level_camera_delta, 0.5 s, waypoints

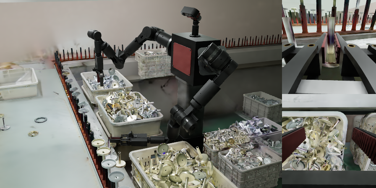R -296 711 2148, 2 100 2, -34 -1 94, 86. L -181 897 1654, -100 -1 -1, -1 0 100, 13. Camera 935, 0 34 94, 100 0 0

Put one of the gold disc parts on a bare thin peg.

R500500500 L502477498496500500495
